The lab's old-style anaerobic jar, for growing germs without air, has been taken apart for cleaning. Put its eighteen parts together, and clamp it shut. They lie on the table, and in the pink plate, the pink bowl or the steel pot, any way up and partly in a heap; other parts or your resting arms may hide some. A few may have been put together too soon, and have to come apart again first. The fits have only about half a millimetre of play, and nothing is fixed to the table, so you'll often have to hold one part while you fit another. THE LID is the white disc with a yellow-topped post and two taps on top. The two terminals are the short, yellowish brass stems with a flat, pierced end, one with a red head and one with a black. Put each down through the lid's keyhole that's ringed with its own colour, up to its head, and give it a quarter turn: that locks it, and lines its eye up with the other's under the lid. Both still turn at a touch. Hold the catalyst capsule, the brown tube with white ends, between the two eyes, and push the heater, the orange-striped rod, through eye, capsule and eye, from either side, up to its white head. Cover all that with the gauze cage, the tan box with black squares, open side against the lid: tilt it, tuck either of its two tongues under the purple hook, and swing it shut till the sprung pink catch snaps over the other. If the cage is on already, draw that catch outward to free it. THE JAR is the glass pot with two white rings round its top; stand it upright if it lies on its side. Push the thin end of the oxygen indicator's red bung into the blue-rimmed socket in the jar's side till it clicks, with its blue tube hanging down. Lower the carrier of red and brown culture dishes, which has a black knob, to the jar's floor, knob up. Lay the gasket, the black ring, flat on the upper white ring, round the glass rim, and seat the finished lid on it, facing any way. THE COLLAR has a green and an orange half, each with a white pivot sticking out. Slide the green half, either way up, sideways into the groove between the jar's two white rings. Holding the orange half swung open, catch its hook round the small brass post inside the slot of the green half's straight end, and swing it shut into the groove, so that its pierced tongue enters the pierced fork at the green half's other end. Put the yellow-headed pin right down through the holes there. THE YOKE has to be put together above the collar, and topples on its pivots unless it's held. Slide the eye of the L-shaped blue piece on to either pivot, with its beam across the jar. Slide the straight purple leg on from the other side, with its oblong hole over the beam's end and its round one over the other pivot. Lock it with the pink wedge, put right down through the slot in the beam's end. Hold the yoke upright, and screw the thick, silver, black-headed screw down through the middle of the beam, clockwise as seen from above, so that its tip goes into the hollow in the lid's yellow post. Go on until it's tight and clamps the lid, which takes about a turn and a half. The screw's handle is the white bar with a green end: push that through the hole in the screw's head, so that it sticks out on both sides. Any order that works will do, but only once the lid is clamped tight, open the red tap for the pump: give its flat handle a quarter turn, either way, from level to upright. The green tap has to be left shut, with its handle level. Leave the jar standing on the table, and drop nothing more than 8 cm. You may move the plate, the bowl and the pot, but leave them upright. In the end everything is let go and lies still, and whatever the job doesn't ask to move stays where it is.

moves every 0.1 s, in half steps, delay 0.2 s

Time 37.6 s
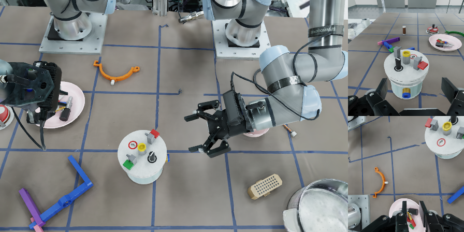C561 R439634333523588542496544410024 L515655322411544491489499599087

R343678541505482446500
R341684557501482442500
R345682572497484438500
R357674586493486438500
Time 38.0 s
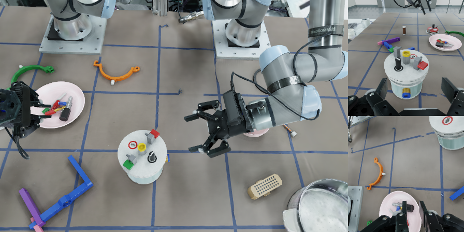C561 R422653335535581547510546412024 L515655322411544491489499599087

R373660594489490438500
R394642596485494442500
R415622589483496448500
R435598577485498458500
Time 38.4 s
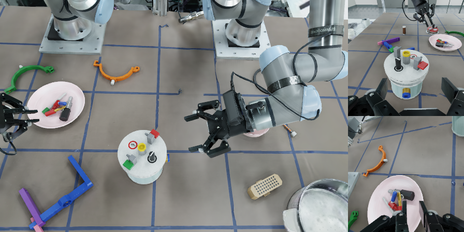C561 R404674344551571548527539412024 L515655322411544491489499599087

R457570561487500468500
R475546540492500480500
R486526524496500488500
R494514514498500494500
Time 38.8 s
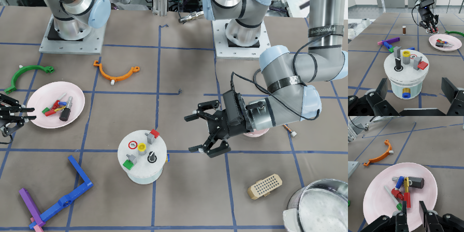C561 R395686354564563544534528410024 L515655322411544491489499599087

R498508508
R502506504
R502504504
R502504502
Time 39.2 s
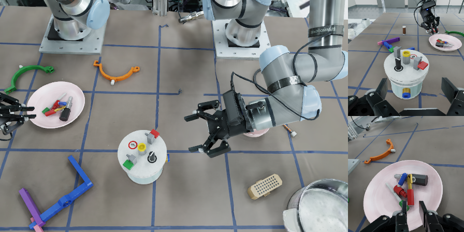C561 R394688356566562543535525410024 L515655322411544491489499599087

hold
hold
hold
hold
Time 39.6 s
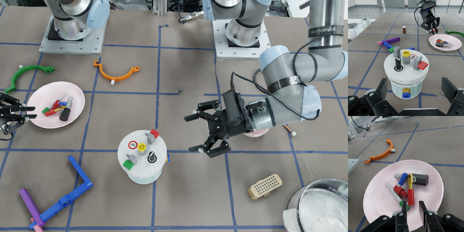C561 R394689356566561543535525410024 L515655322411544491489499599087

hold
R506504504498498504500
R512508508494498508500
R520514514492496514500
R524518518488496516500
R522518516490496516500
R524520516492498512500
R524524518494498510500
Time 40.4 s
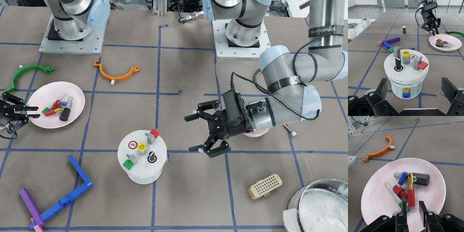C561 R396690357563565542535525410024 L515655322411544491489499599087

R526524518494498508500
R526526518496498506500
R526526518
R522524516
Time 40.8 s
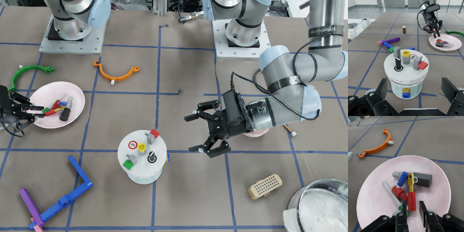C561 R399693360559569541535524409024 L515655322411544491489499599087

R520522514
R516518512
R512514508
R508508504
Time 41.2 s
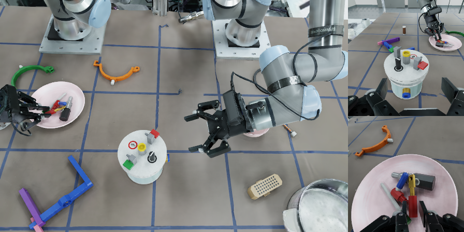C561 R402696362558570541535523409024 L515655322411544491489499599087

R506504502500500500476
R504502500500500500476
R502500500500500500476
hold
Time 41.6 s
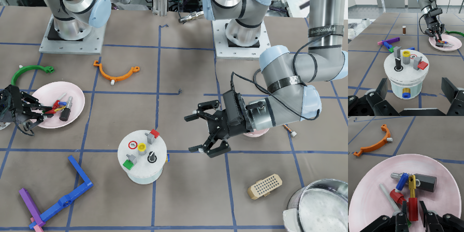C561 R403698362558571540535523409024 L515655322411544491489499599087

R500500500500500500484
R500500500500500500485
R500490500500500500485
R500478500500500500485
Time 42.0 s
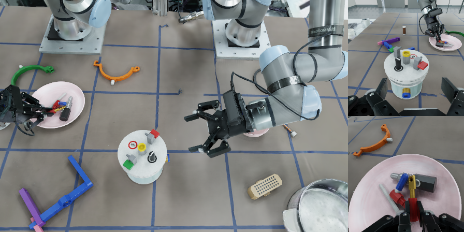C561 R403698362558571540535523409015 L515655322411544491489499599087

R500466500
R500456500
R498460498
R498460498
R498460498
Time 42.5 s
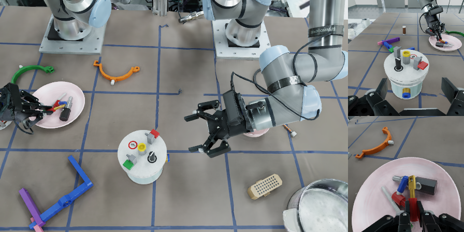C561 R403695363558570541535523409015 L515655322411544491489499599087

R498468498
R498476498
R498484498
R498490498
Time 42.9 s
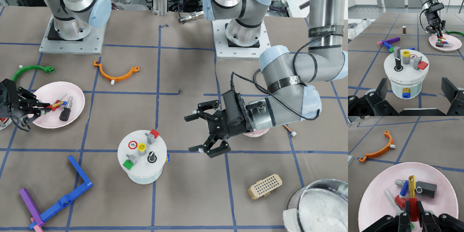C561 R403691363558570541535523409015 L515655322411544491489499599087

R498494498
hold
hold
hold
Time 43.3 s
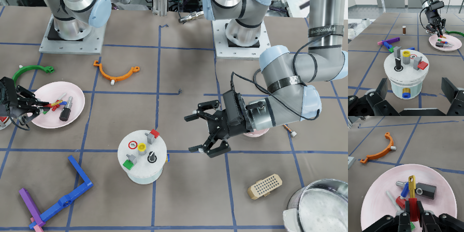C561 R403689362558571541535523409015 L515655322411544491489499599087

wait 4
R502502498498500498490
R508496496494496496490
R516490488488488490490
R528480482478480484490
R540468473468472479490
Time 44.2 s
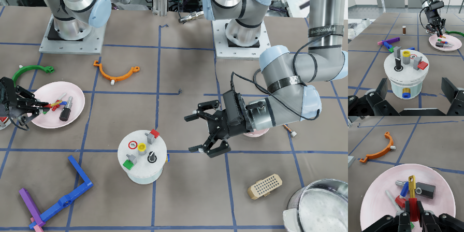C561 R403689362558571540536522409015 L515655322411544491489499599087

R549458463460464473490
R559448457449458467490
R569440453443452463490
R577434451437446461490
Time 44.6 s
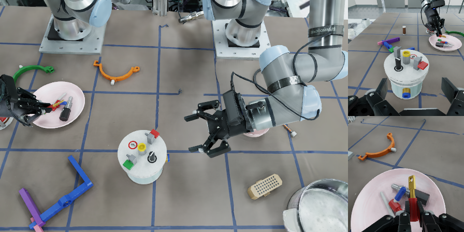C561 R407686359560570538546508412015 L515655322411544491489499599087

R583428449431442459490
R587422449427440457490
R591420449423438457490
R593416451423438457490
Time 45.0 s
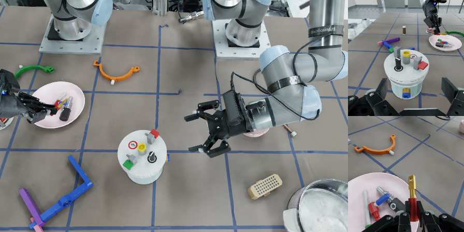C561 R415679353564570533563479425015 L515655322411544491489499599087

R593416455423440457490
R591416459425442459490
R587420463427444463490
R582424469433450467490
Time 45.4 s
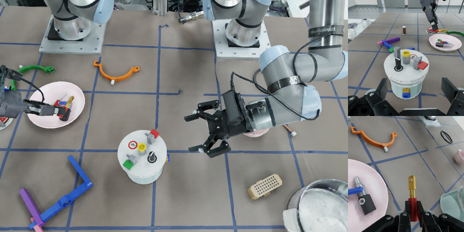C561 R426669347568567529572447455015 L515655322411544491489499599087

R574430473440454471490
R564438479448462475490
R552448483458468479490
R538462489468478485490
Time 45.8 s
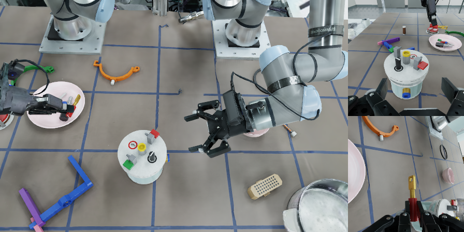C561 R436661343572565525569428488015 L515655322411544491489499599087

R526474494480486490490
R516484496488492494490
R510490498494496498490
R506492500
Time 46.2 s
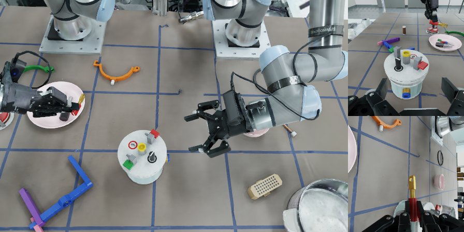C561 R440656342574563523564423506015 L515655322411544491489499599087

R504494500
R502496500
hold
hold
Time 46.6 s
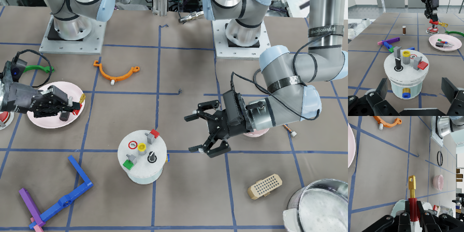C561 R441655341574563523563423508015 L515655322411544491489499599087

hold
R502500498498498498490
R506502494494494496490
R516502488484488492490
R526504482474482488490
R538506473464474483490
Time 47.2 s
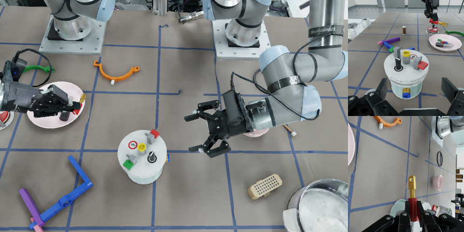C561 R442655341574563523563423510015 L515655322411544491489499599087

R547508465452468479490
R557508459444462475490
R567508453434456471490
R575508451427454469490
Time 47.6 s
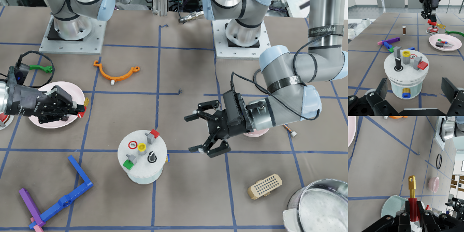C561 R446655338576561521556421526015 L515655322411544491489499599087

R581506449421450467490
R585506449415448465490
R587504451413448465490
R589504453411450465490
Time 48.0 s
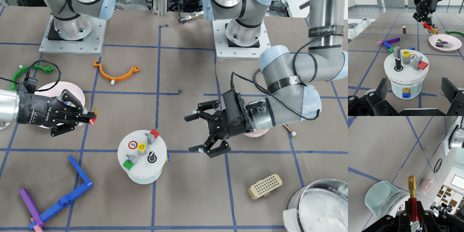C561 R454655333580558519538428558015 L515655322411544491489499599087

R589504455411452465490
R587504459413454467490
R583502463417456469490
R577502467424460471490
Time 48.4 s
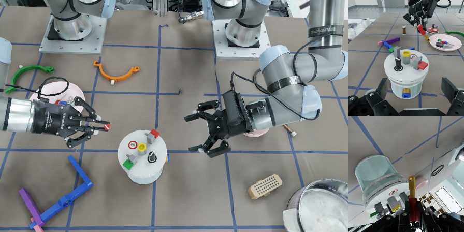C561 R465656327584552516514451586015 L515655322411544491489499599087

R570502473432466475490
R560502477442472477490
R548502481452478483490
R534502487466484487490
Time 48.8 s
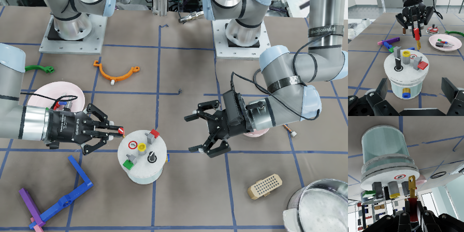C561 R474655323587546515494481598015 L515655322411544491489499599087

R522502492478490492490
R512502496488494494490
R506504496494496498490
R502504498
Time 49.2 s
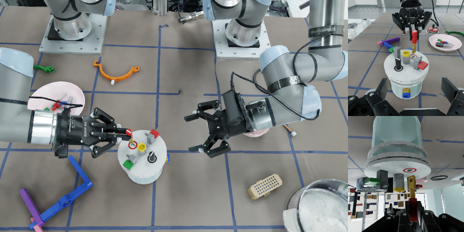C561 R479655321589543514486497599015 L515655322411544491489499599087

R502504498
hold
hold
hold
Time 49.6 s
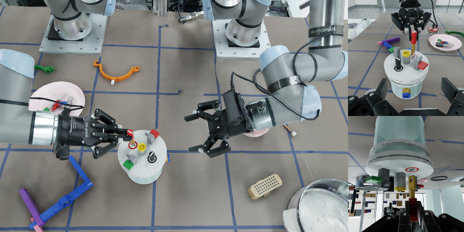C561 R480655321589543514484500599015 L515655322411544491489499599087

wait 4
R498502502
R498506502500502500490
R498510502
R498512502500504500490
R498510500
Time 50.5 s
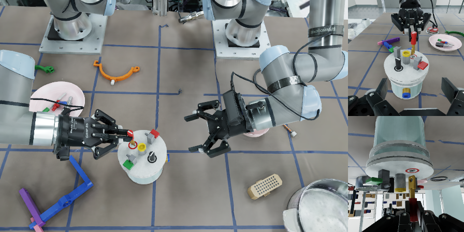C561 R480656321589543514484499599015 L515655322411544491489499599087

R498510500
R498510500
R498510500
R500510500
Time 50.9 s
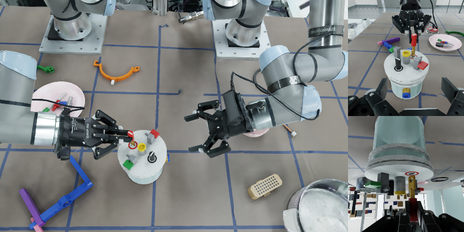C561 R480657321589543513486499599015 L515655322411544491489499599087

R500510500
R500510500
R500510500
R500508500
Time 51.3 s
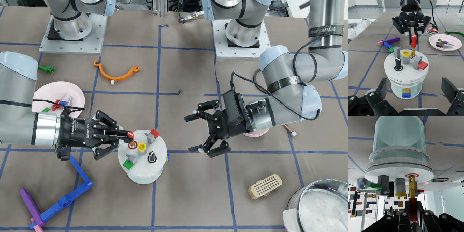C561 R480658321589543513486499599015 L515655322411544491489499599087

R498508500
R498508500
R498510500
R500510502
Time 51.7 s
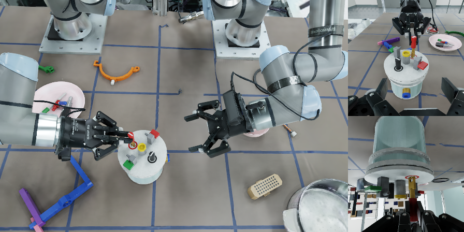C561 R480659321589543513486499599015 L515655322411544491489499599087

R500510502
R500510500
R498510500
R498510500
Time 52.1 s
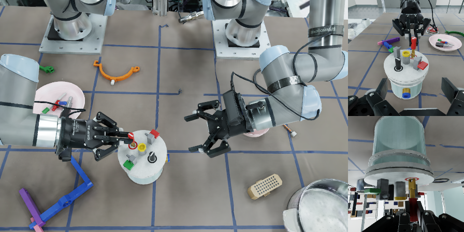C561 R480660321589543513486499599015 L515655322411544491489499599087

R498508500
R498506500
hold
hold
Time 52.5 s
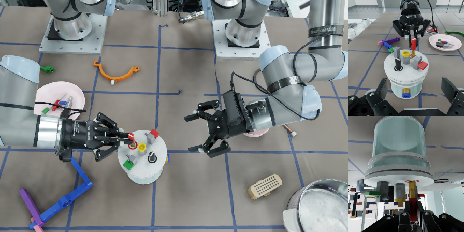C561 R480661321589543513486499599015 L515655322411544491489499599087

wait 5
R502504500
R502508500
R502512500
R502516500
R502514502
R500514502
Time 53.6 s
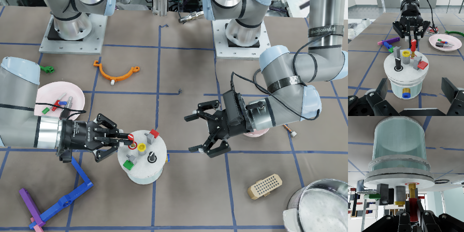C561 R480662321589543513486499599015 L515655322411544491489499599087

R500514502
R500512500
R500512500
R500512500
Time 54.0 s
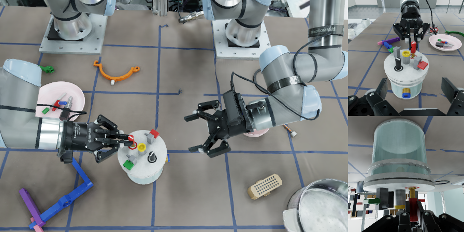C561 R480664321589543513486499599015 L515655322411544491489499599087

R500510500
R502510500
R502510500
R502508500
